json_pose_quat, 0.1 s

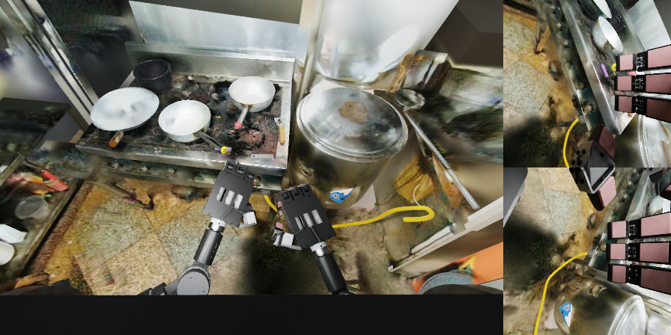R 454 -89 131, 33 90 -28, 91 -38 -15, 38, tips -24 92 160, -33 129 158, -38 152 135, -35 170 109. L 530 39 165, 40 -78 -48, -92 -38 -14, 50, tips -24 -98 158, -28 -147 162, -34 -171 140, -33 -188 111. Base. Camera 115 0 871, 59 1 -81, 0 -100 -1
{"right": {"position": [0.454, -0.089, 0.131], "rotation": [0.383, -0.689, -0.405, -0.464], "gripper": 0.038, "thumb": [-0.024, 0.092, 0.160], "index": [-0.033, 0.129, 0.158], "middle": [-0.038, 0.152, 0.135], "ring": [-0.035, 0.170, 0.109]}, "left": {"position": [0.530, 0.039, 0.165], "rotation": [0.233, 0.695, -0.506, 0.454], "gripper": 0.050, "thumb": [-0.024, -0.098, 0.158], "index": [-0.028, -0.147, 0.162], "middle": [-0.034, -0.171, 0.140], "ring": [-0.033, -0.188, 0.111]}, "base": [0.000, 0.000, 0.000]}

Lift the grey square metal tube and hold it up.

{"right": {"thumb": [-0.025, 0.092, 0.160], "index": [-0.033, 0.129, 0.157], "middle": [-0.038, 0.151, 0.135], "ring": [-0.035, 0.170, 0.108]}, "left": {"position": [0.529, 0.039, 0.164], "index": [-0.027, -0.148, 0.163], "ring": [-0.034, -0.187, 0.111]}, "base": [0.009, -0.001, -0.001]}
